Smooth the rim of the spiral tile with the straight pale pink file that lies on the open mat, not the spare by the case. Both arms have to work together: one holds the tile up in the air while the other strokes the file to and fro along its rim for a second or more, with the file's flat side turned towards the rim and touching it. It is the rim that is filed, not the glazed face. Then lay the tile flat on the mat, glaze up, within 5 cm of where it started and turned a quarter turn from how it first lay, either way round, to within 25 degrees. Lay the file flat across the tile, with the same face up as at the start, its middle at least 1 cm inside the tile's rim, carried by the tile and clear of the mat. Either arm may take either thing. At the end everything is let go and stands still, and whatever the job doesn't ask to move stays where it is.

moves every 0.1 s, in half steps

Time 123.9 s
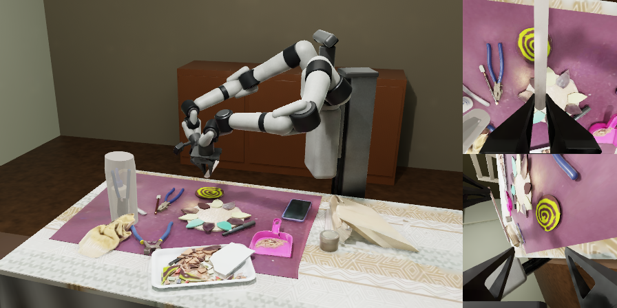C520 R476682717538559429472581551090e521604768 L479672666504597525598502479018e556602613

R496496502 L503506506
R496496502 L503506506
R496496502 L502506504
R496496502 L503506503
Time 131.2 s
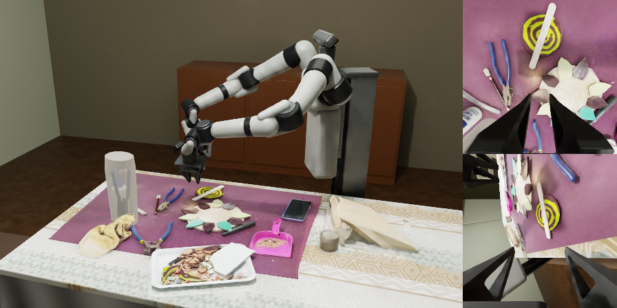C520 R475681718538559429471581551090e521603768 L466679664510596526593501464032e544604623

hold
hold
hold
hold
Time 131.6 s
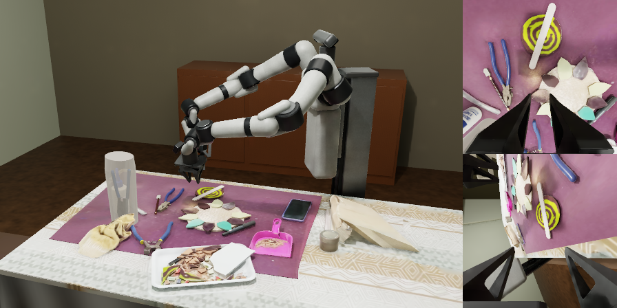C520 R475681718538559429471581551090e521603768 L466679664510596526593500464032e544604623

hold
hold
hold
hold
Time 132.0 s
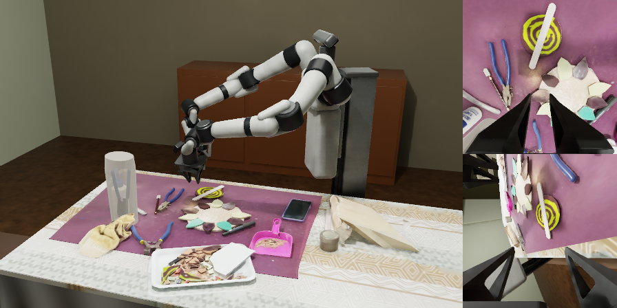C520 R475681718538559429471581551090e521603768 L466679664510596526593501464032e544604623

done
